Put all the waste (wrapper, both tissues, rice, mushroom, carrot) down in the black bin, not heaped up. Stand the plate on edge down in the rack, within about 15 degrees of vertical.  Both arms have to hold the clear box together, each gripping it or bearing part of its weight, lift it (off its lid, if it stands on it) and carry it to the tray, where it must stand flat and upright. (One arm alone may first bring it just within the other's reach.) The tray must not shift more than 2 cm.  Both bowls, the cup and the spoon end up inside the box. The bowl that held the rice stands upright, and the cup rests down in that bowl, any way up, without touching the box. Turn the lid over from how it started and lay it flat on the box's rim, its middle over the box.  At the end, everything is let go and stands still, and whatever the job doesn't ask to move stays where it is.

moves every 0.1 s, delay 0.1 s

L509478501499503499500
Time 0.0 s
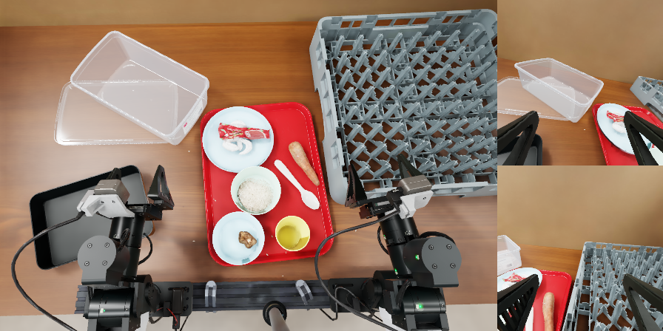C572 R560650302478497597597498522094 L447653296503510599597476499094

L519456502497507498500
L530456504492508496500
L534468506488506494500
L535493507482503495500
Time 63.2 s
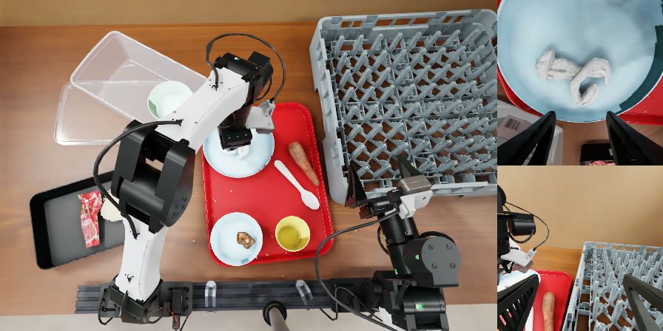C572 R560650302478497597597498522094 L489684327482598494528499404057

L503492502
L503492502
L502492502
L502492502
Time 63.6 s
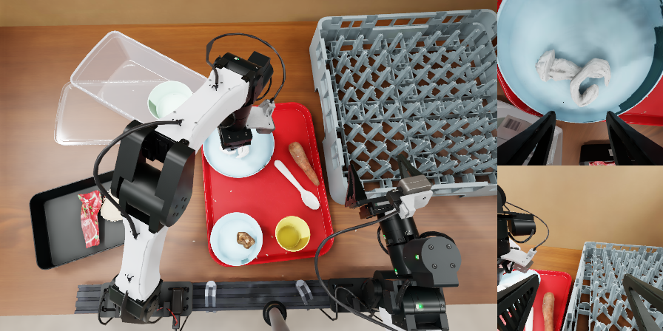C572 R560650302478497597597498522094 L489684327483598494528499404057

L502492502
L502492502
L502492502
L502492502
L502492502
L502492502
L502492502
L502492502
L502492502
L502493502
L501494502
L501497502
L501498501
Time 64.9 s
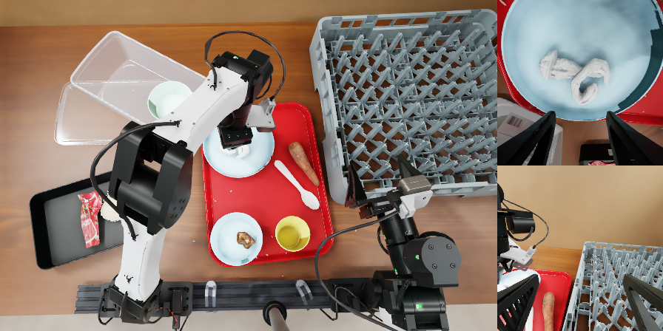C572 R560650302478497597597498522094 L489682327484599495529500404057

L501498501
L501498501
L500510501
L499522501501501499500
L498521497
L494525492496501502500
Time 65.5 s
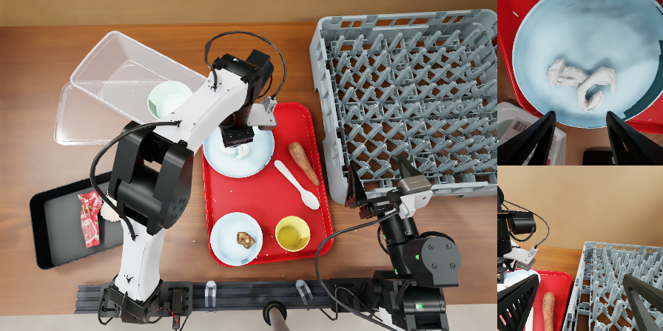C572 R560650302478497597597498522094 L490686329485599498529502404057

L495525495497501502500
L495525495497501502500
L493528493495501502500
L493528493495501503500
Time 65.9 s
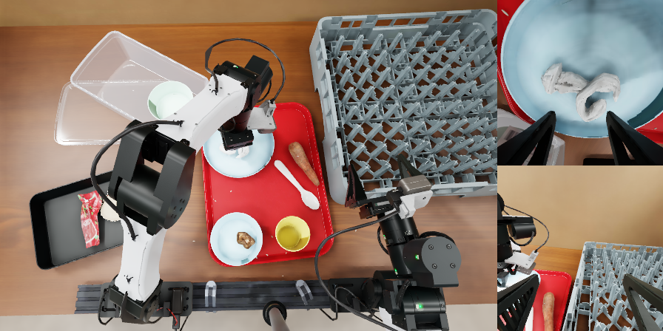C572 R560650302478497597597498522094 L491688329487599500529504404057

L493528493495501503500
L493529490493502503500
L492530487492502504500
L492529487491502504500
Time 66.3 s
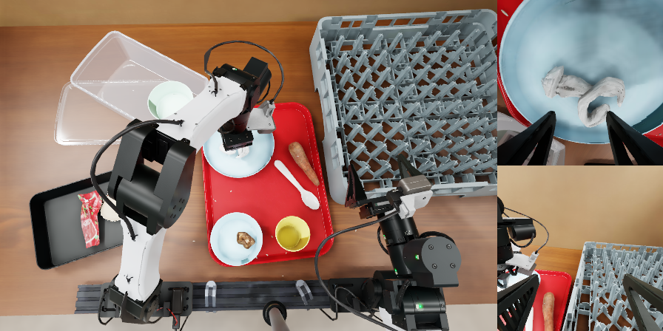C572 R560650302478497597597498522094 L490690330487599501529504404057

L493528488492502504495
L493526489493502504495
L493524490493502503494
L493523490493502503494
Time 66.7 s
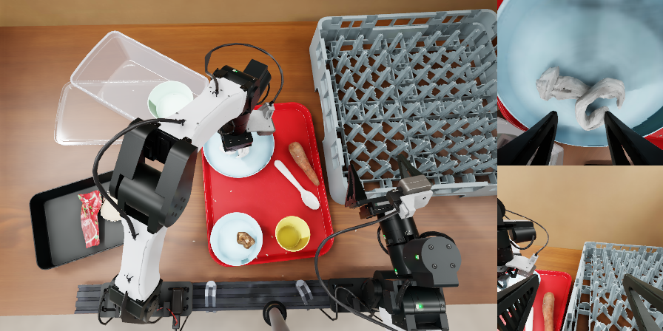C572 R560650302478497597597498522094 L490691329487599500529503404051

L494523490493502503494
L494523490493501504494
L494523490493501504494
L494523490494501504494
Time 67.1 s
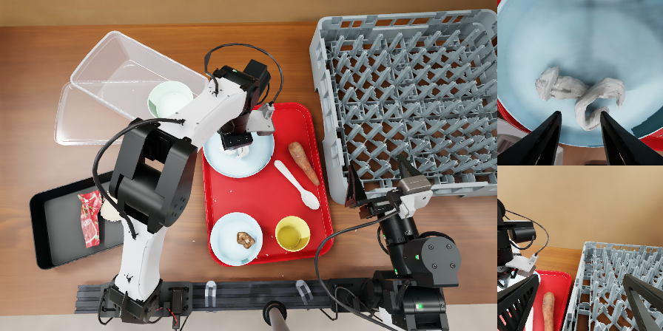C572 R560650302478497597597498522094 L490691329487599499529503404042

L494522491494501503494
L494522490494501504494
L494522490494501503494
L494522490494501503494
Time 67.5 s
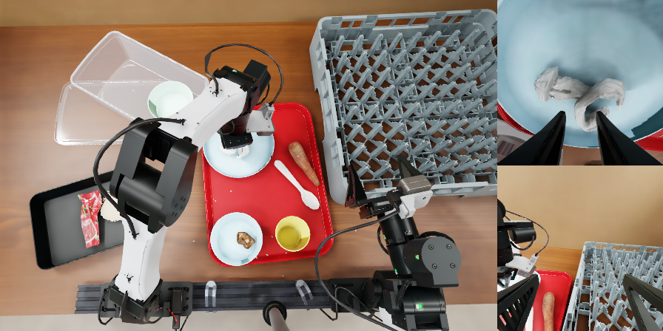C572 R560650302478497597597498522094 L490692329487599499529503404033

L494522490494501504494
L494521491494501503494
L494521491494501503494
L494521491494501503494
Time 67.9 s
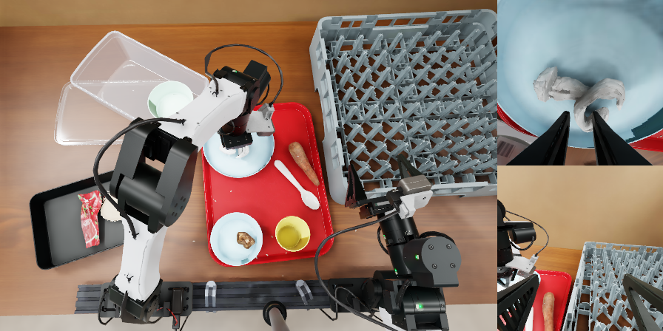C572 R560650302478497597597498522094 L490692329487599499529503404024

L494521491494501503494
L494521491494501504494
L495519492495501503494
L496513494496501502494
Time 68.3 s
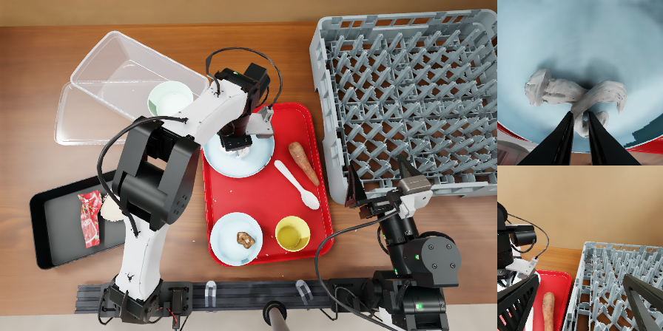C572 R560650302478497597597498522094 L489695328485599496529500404016

L497507497498501501494
L497506497498501501495
L497506497498501501495
L497506498498501501495
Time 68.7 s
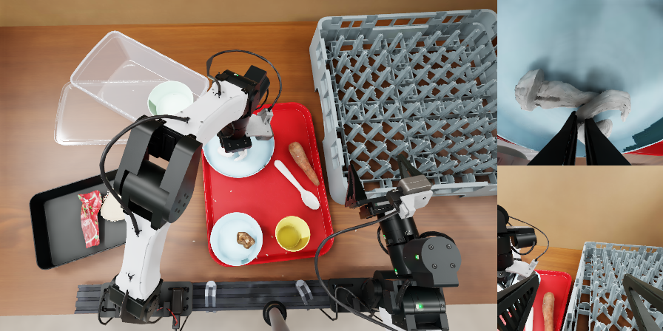C572 R560650302478497597597498522094 L489695327485599495529500404007

L498507497498501502495
L498507497
L498507498
L498507498
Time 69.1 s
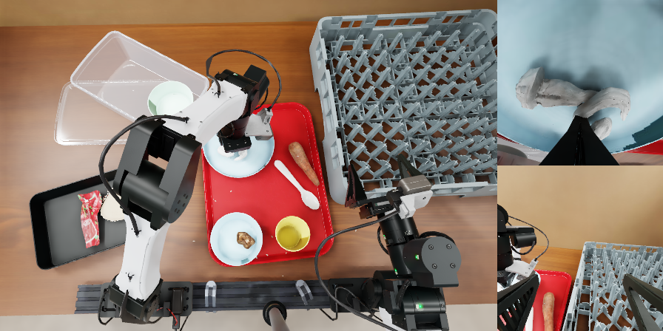C572 R560650302478497597597498522094 L489695327485599495529500404000

L498507498
L499504499499501501500
L499501501500501501500
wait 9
L501477503504500499540
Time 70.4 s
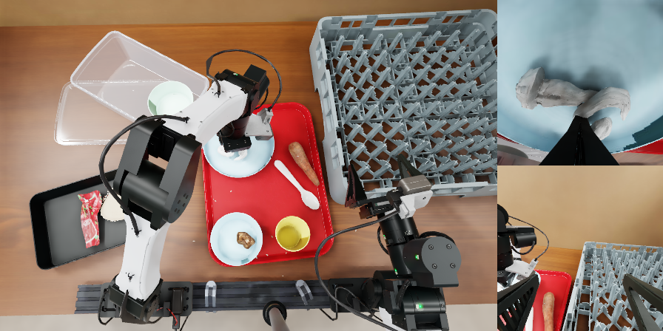C572 R560650302478497597597498522094 L489695328485599495528500404000

L501452506508500497540
L496444499507500497540
L493438495506500497525
L494454497505500497514
